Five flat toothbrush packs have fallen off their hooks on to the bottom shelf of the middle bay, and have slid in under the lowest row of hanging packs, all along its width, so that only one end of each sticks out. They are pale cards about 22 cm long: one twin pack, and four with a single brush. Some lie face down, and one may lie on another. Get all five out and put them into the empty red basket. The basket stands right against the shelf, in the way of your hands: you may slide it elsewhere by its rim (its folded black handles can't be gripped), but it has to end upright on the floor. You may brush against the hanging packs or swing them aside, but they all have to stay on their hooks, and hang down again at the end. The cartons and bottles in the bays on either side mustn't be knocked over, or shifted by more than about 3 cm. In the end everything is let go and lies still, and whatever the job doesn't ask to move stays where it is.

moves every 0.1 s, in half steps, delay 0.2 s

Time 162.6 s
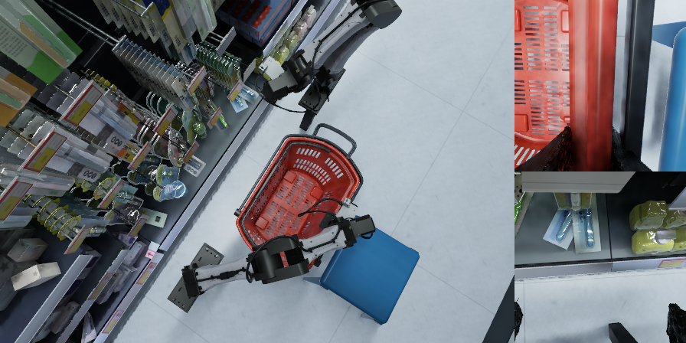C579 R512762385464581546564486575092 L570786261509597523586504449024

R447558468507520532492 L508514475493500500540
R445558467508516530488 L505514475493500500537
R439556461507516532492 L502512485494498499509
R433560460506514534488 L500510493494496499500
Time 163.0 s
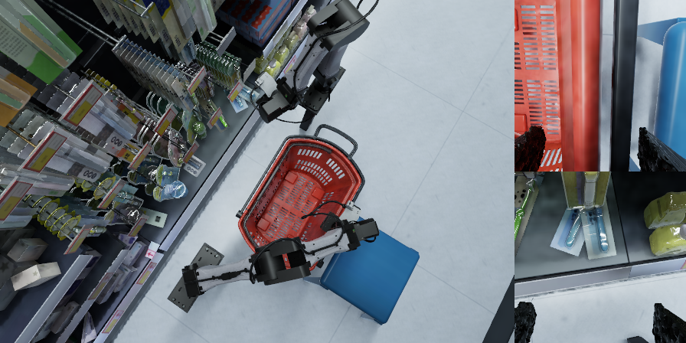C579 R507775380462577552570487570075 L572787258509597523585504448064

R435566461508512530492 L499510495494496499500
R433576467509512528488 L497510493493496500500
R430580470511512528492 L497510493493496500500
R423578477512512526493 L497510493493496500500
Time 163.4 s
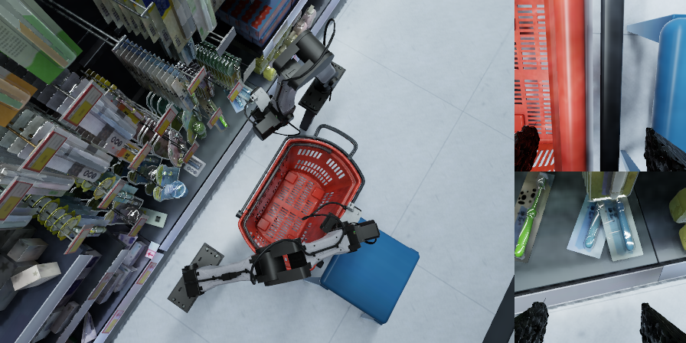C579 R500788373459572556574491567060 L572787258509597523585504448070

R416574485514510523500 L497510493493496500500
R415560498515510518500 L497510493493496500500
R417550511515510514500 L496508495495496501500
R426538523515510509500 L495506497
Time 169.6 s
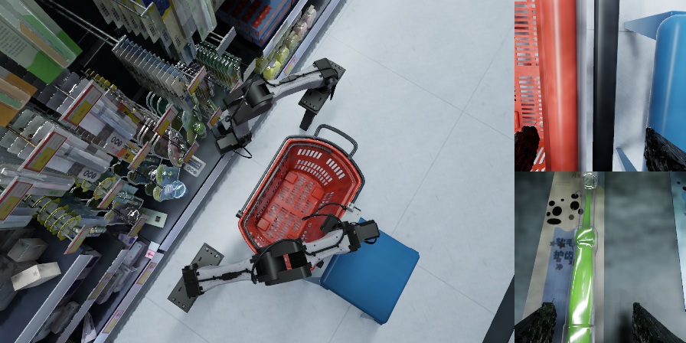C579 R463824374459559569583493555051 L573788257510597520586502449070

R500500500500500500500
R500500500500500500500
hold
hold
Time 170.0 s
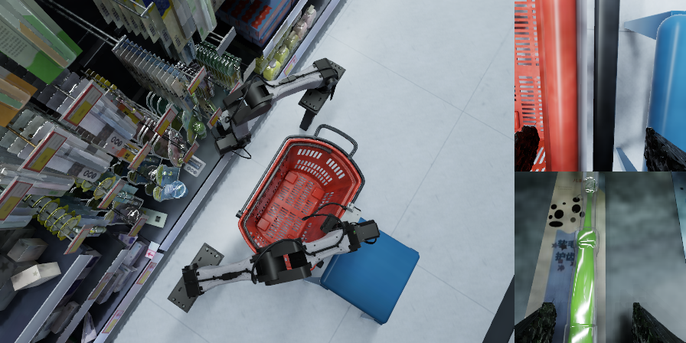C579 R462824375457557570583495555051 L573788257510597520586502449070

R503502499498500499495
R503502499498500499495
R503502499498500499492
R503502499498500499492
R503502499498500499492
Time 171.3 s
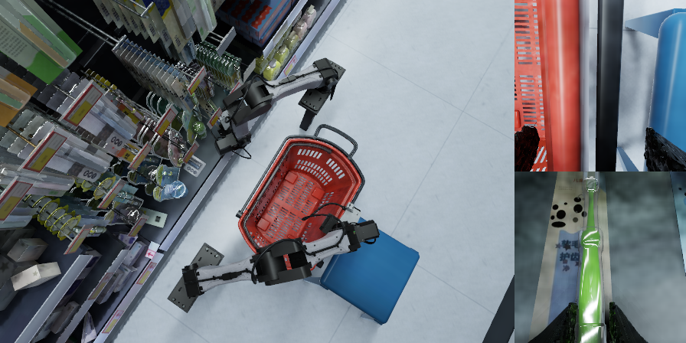C579 R462824375458557571583494555023 L572788257509598520586503449070

R499502497497500501492
R499502497497500501495
R499502497497500501495
R499502497497500501506
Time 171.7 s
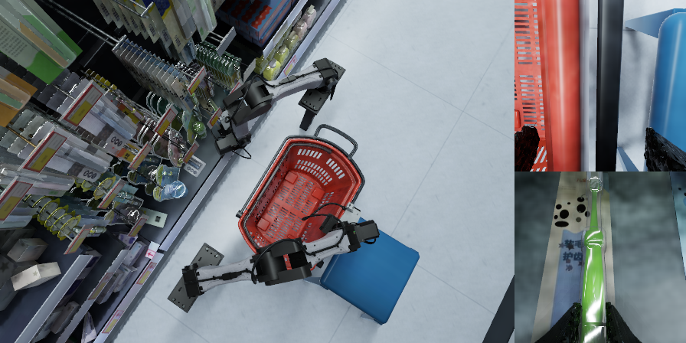C579 R462824375458557571583494555018 L572788257509598520586503449070

hold
hold
hold
R508488491491498495500 L500474500
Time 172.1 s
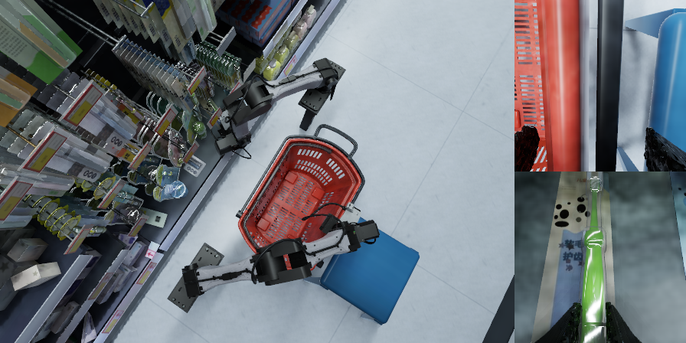C579 R462824375458557571583494555018 L572788257509598520586503449070

R516476481485496491500 L500450500
R535470460479490485500 L499410502
R541464436472484484500 L504372505501498494500
R542462418469482486500 L486338515504488489500
R545462405467480485500 L471314525507480484500
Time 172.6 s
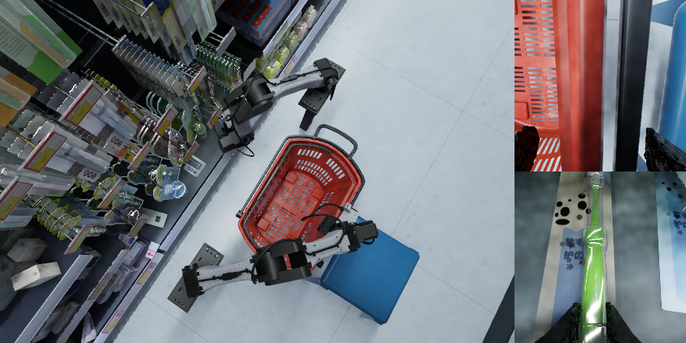C579 R468823376461562568582490556018 L569788256503598518586507449070

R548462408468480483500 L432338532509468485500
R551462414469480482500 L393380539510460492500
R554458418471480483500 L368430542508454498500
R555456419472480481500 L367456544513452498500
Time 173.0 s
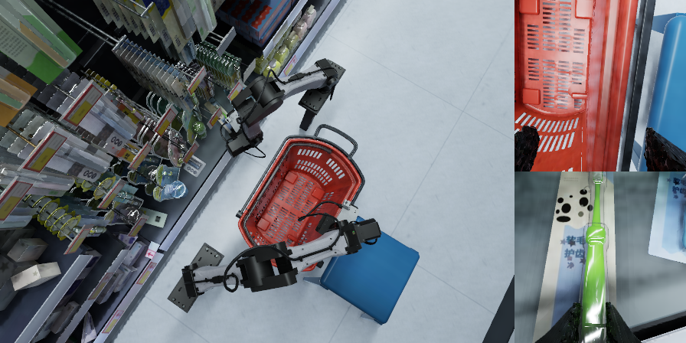C579 R477819365460572556576491565018 L562767257505598520590504457070

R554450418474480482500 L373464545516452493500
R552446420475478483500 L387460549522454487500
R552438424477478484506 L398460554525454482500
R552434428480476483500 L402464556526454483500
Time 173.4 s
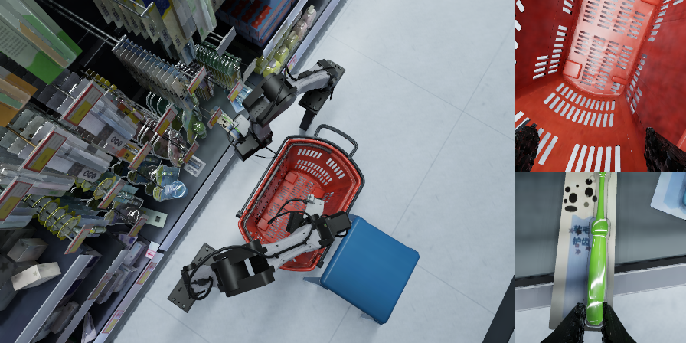C579 R486813355462582544567492573014 L535766260492598518597512479070

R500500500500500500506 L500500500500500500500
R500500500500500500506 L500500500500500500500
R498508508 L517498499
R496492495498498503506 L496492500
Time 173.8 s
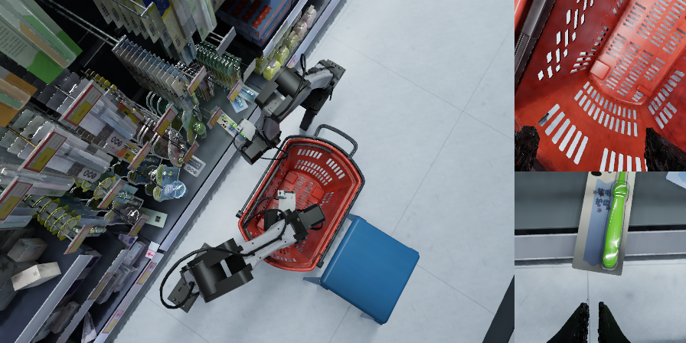C579 R491808348464586535561493579009 L520766263488597519599513496070

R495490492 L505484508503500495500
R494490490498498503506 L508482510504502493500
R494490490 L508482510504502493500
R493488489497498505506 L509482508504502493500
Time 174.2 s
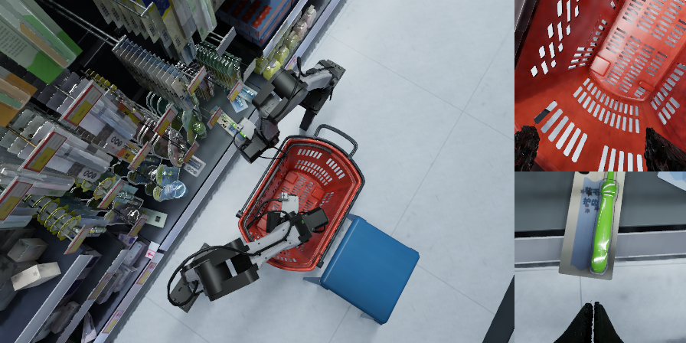C579 R492810350465586537562492578004 L520767261486597518599515494070

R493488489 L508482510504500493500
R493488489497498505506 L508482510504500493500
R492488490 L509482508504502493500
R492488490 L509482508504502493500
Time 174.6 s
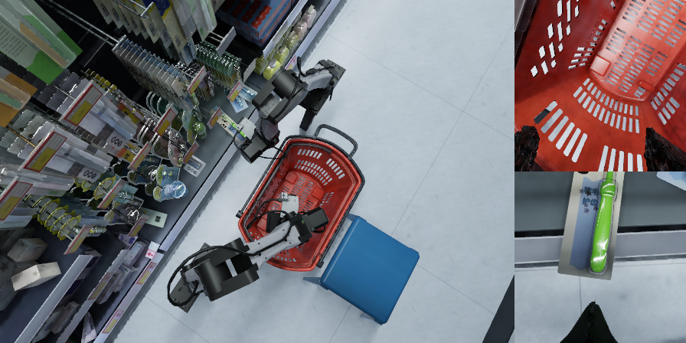C579 R492810350465586537562491578000 L520767261486597518599515494070

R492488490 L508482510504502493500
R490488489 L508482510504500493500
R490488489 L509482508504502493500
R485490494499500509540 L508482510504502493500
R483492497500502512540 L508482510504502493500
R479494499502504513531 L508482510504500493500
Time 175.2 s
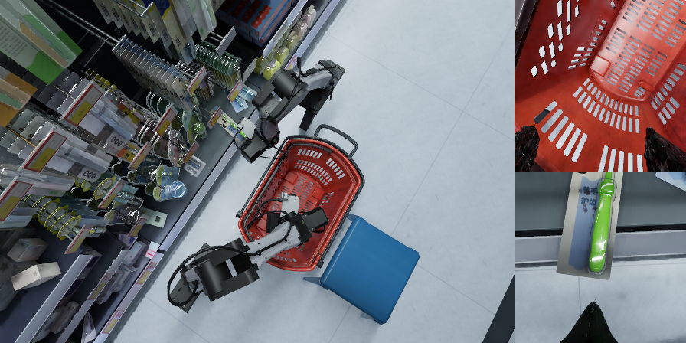C579 R492810350466586537562491578010 L520767261486597518599515494070

R477496503502506515511 L509482508504500493500
R475498506504508516506 L509482508504502493500
R475502506504508516500 L508482510504502493500
R474504508506508517500 L508482510504502493500
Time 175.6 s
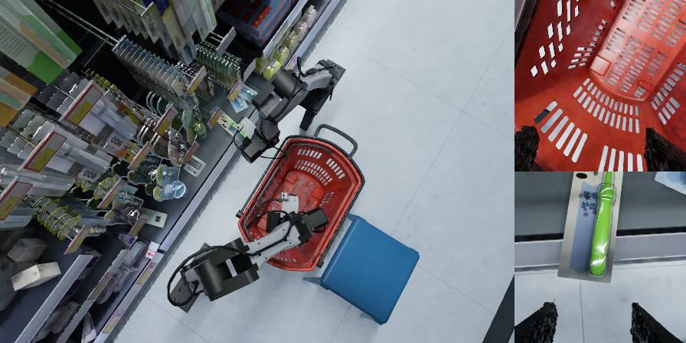C579 R491809350464585538563492577050 L520767261486597518599515494070

R472504509506508517500 L508482510504500493500
R470502508505508519500 L509482508504500493500
R469502509503508518500 L509482508504500493500
R468502511504508516500 L508482510504502493500
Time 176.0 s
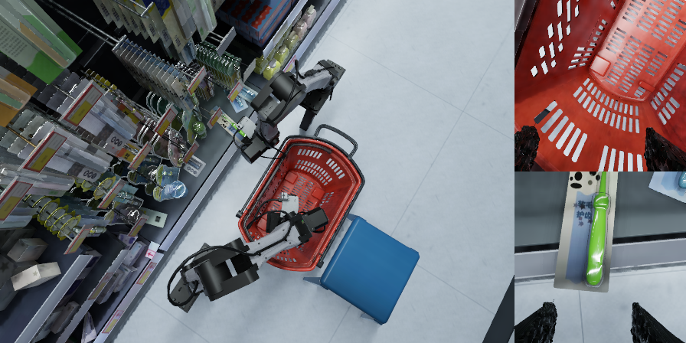C579 R490810352462583541566493575050 L520767261486597518599515494070

R469502509504508516500 L508482510504502493500
R469504509504506516500 L508482510504502493500
R472504509503506514500 L509482508504500493500
R473504510503504514500 L509482508504500493500
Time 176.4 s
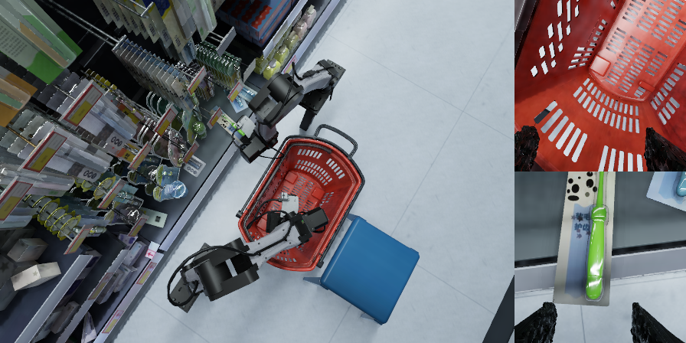C579 R488811354460580544568494573051 L520767261486597518599515494070

R471504510503504514500 L509482508504500493500
R471506510502504513500 L509482508504502493500
R472506509503502511500 L509482508504502493500
R470506508504502509500 L509482508504500493500
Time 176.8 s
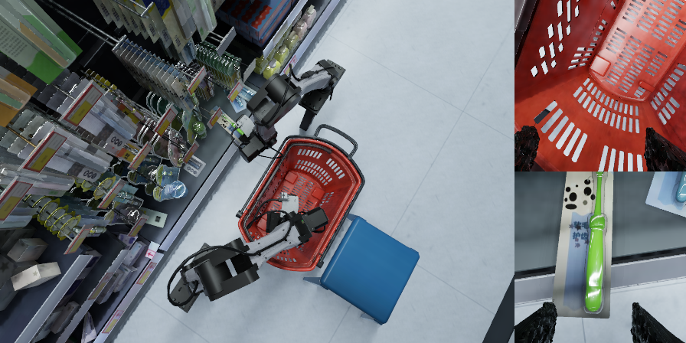C579 R487812355459579545569495572051 L520767261486597518599515494070

R470506508504500509500 L509482508504500493500
R473506507504500509500 L509482508504500493500
R473506510503498507500 L509482508504500493500
R473508510503498507500 L509482508504500493500
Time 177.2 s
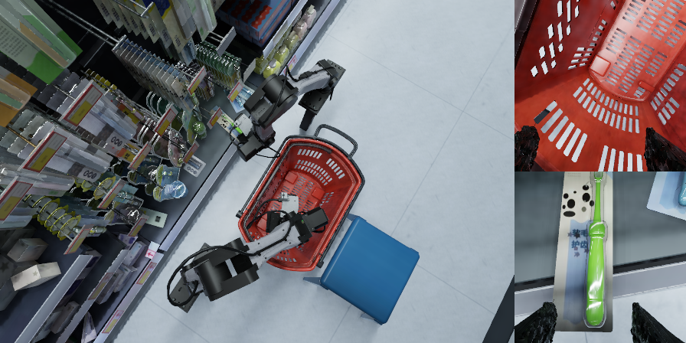C579 R485814357458578546571496570051 L520767261486597518599515494070

R473508507503498507500 L508486507503502495500
R474510505503498507500 L506492506
R474510505503496507500 L505498503
R475510506503496507500 L503500502
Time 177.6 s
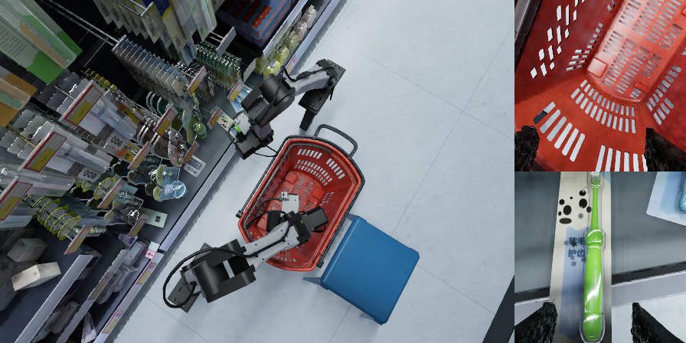C579 R484815359459578547572496570051 L520765262488597519599513495070

R475510506503498507500 L503500502
R476512505503498507500 L503500502
R476512502502498508500 L503500502
R477512503502498508500 L503500502
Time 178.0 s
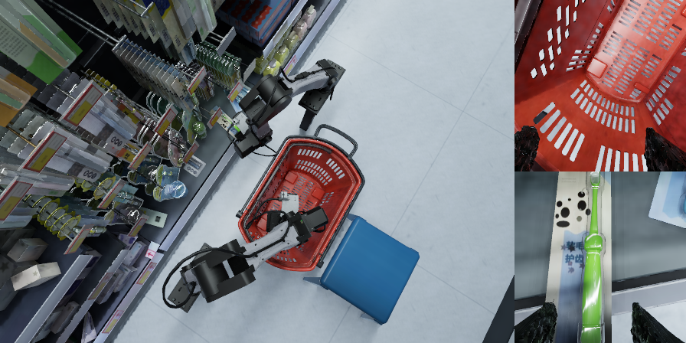C579 R483817360459578547571496570051 L520765262488597519599513495070

R479514504503498507500 L503500502
R477512503503498507500 L503498502
R478514501501498505500 L503500502
R481514500501498505500 L503498502
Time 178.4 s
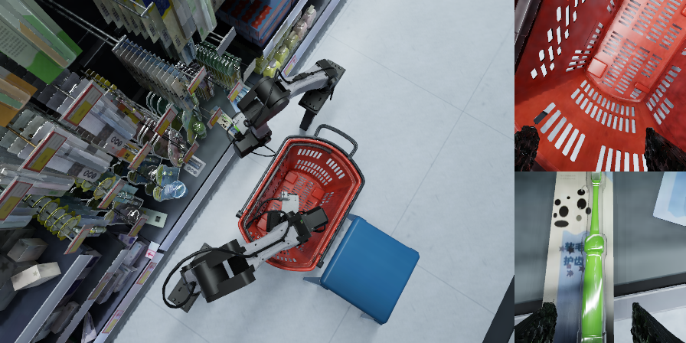C579 R482820361458578547571496570051 L520765262488597519599513494070

R483514501501498505500 L503500502
R484516500501498505500 L503500502
R484518500501498505500 L503500502
R485516498500498507500 L503500502
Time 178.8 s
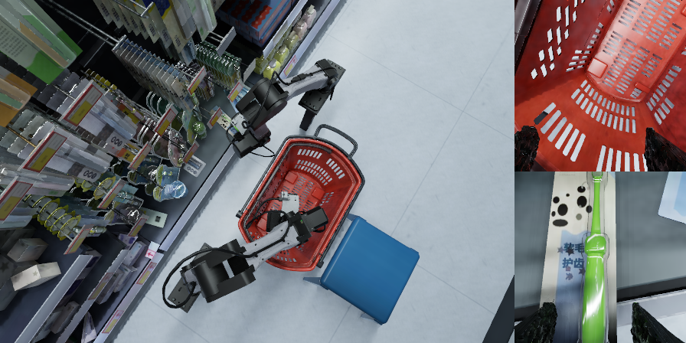C579 R481822361458578547571496570051 L520765262488597519599513494070

R500500500500500500500 L503500502
R500500500500500500500 L503500502
hold
hold
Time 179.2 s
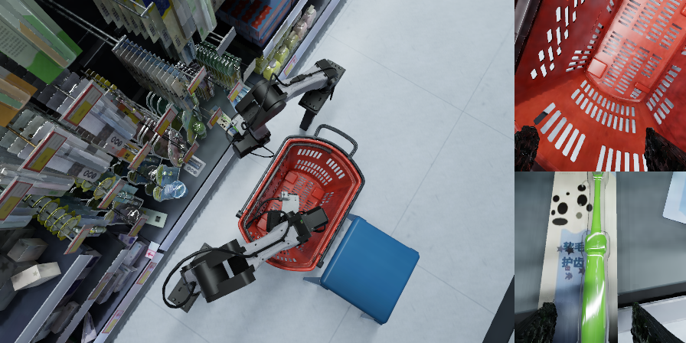C579 R480822361457577547571497570051 L520765262488597520599513494070

R502500501501500498495
R500500500501500498495
R502500501501500498492
R502500501501500498492
R500500500501500498492
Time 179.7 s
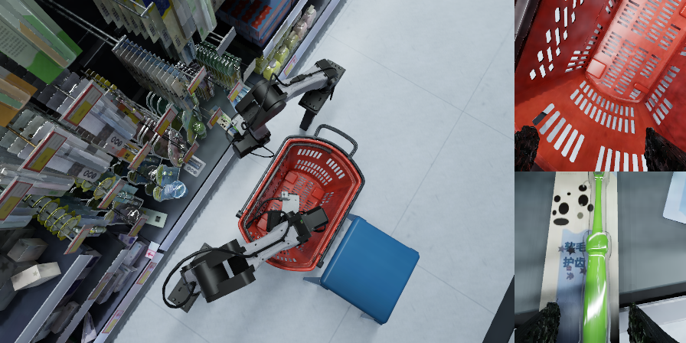C579 R480822361457577547571497570045 L521765262489597520599513494070

R502500501501500498492
R502502501501500498492
R502502501501500498492
R502500501501500498492
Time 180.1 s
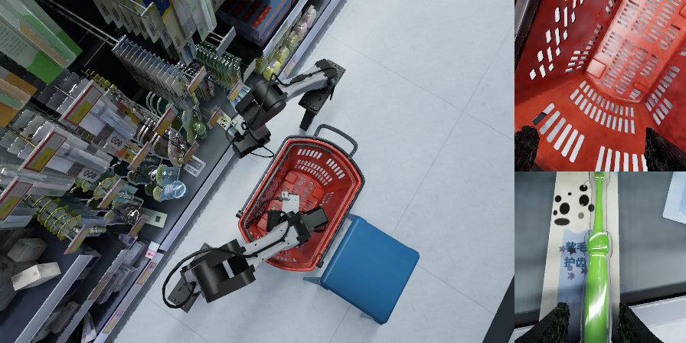C579 R480822361457577547571497570033 L521765262489597520599513494070

R502502501501500498492
R502502501501500498492
R500500500501500498492
R502502501501500498492
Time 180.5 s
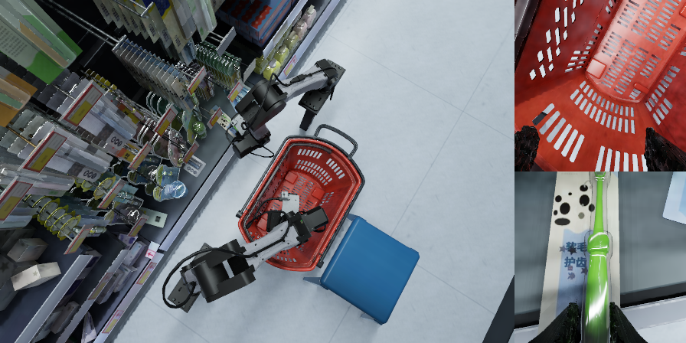C579 R480822361457577547571497570021 L521765262489597520599513494070

R502502501501500498492
R502502501501500498495
R502502501501500498495
R500502500501500498506
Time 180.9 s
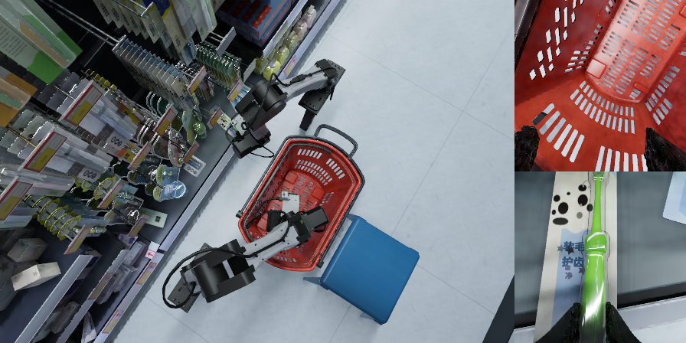C579 R480822361457577547571497570018 L521765262489597520599513494070

R500500500
hold
hold
R504484498493498491500 L479498508503492499500
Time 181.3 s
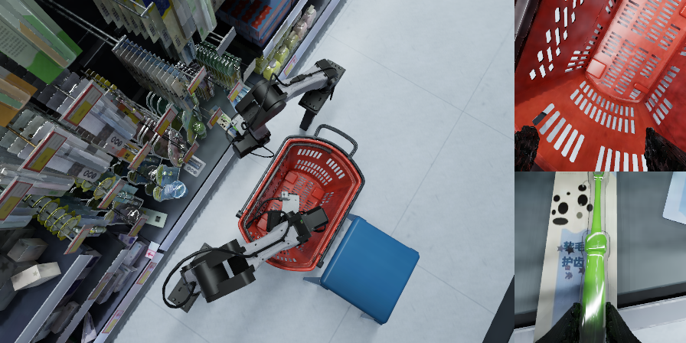C579 R480822361457577547571497570018 L521765262489597520599513494070

R508466495488498486500 L457496514505484499500
R529462478480492479500 L419496522510470499500
R546460458473486475500 L391494526513462501500
R560464442475478476500 L375494530518454501500
R565466434476474474500 L368496533521450501500
R567460426478468475500 L366504530521450503500
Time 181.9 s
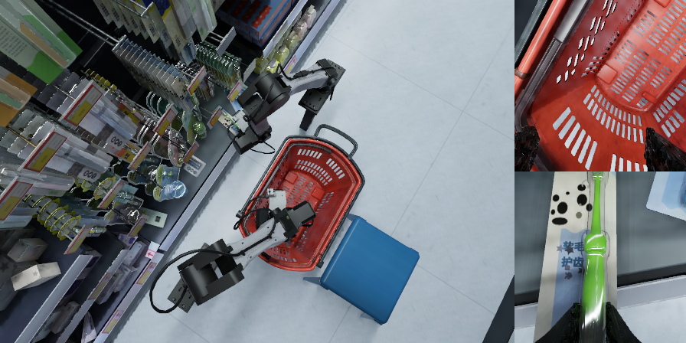C579 R485818361463583541571496571018 L509764265486597521599512507070

R566450425478468478500 L366510530521450503500
R557434427481466482500 L371526526522450506500
R549420429485464486500 L374538520522450506500
R537402429489458491500 L380554515523450509500
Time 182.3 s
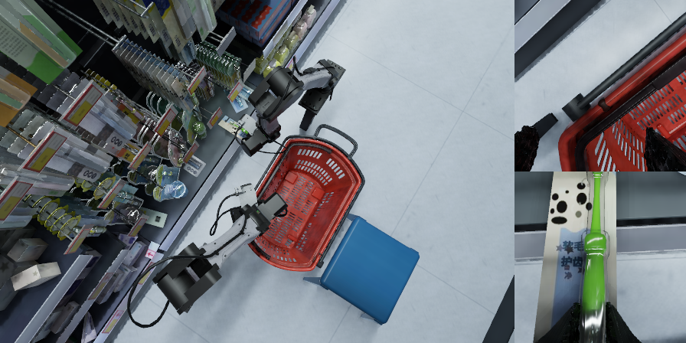C579 R495812352468590529560495580018 L488765270479595525594512533070

R533392433491454495500 L382564514524450507500
R532386435496450500500 L386574511525450508500
R532384438499446502500 L387584510523450512500
R538388436501444505500 L389588504522452513505
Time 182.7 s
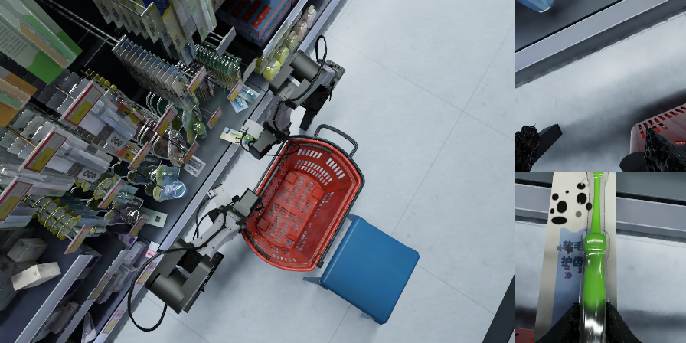C579 R499798341466592517543500590018 L468773272469592525581512557070

R540392437503444507500 L393584504524452514505
R542400437502444508500 L396576503527454514507
R542404434502444513500 L398572502526456515505
R542410422498444515500 L398568500526458515507
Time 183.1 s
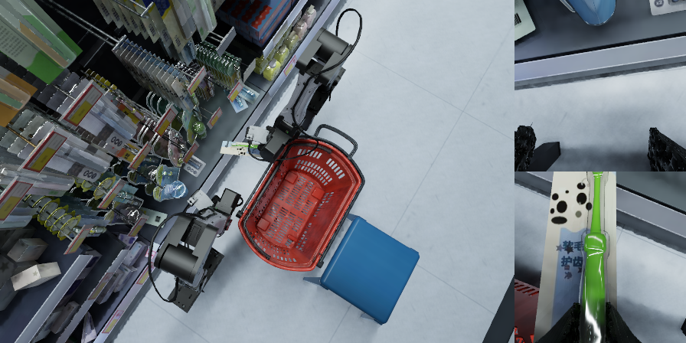C579 R504781330460591506517502598018 L450787271457588521563513576076

R542414413494444518500 L396564499526458518505
R544422407491444518500 L396556494525462520507
R547428405489446519500 L397550493523466523505
R550438400487446518500 L405538492523474523505
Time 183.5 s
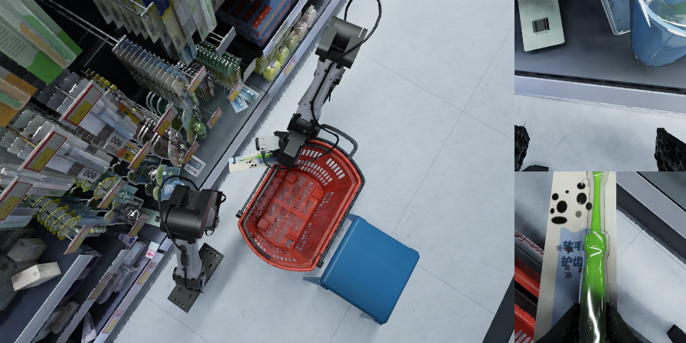C579 R513771320457590494488501599018 L434800269447583515542510590084

R554442393485446517500 L412530492521478524500
R558454388482446515500 L420520494521484524500
R561466385481446512500 L427514494518488525500
R563500382483444506500 L438508491514492523500
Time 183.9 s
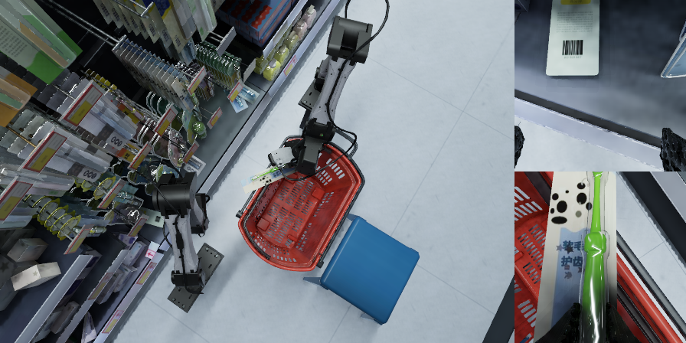C579 R522767309457589483464501593018 L421808266439578511526507596090

R566530377486444501500 L443502490513492522500
R564566380488446493500 L454498491510494518500
R563586386489448487500 L461498491509494517500
R553596394489454487500 L476496490505498512500
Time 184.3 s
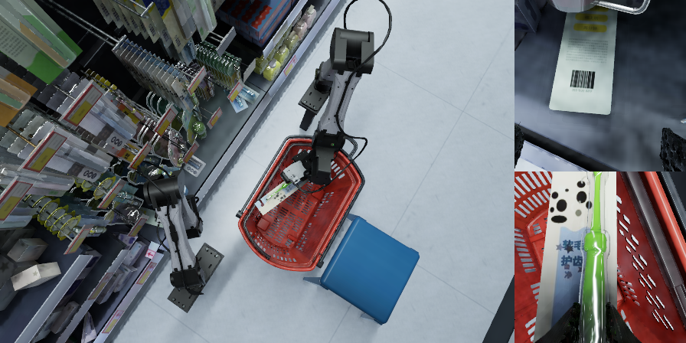C579 R533771296462588472439499579018 L411812265431572512518501598090

R547596398487458487500 L487496487501500510500
R542590402484464488500 L494494487499500506500
R539586407481468489500 L496496484497498505500
R531580416480472490500 L498496480497498505500
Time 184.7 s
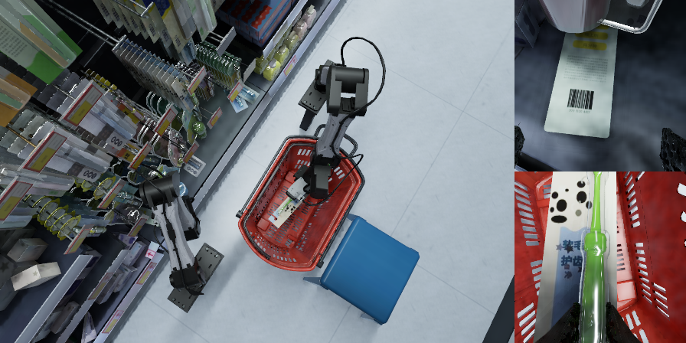C579 R540792289475593474426498567018 L407813266428568514517498598090

R528578421482476491500 L498496480497498505500
R524570428481480493500 L498498480497498505500
R521566433480482495500 L499498478495498504500
R519560441480484495500 L500498477495498504500
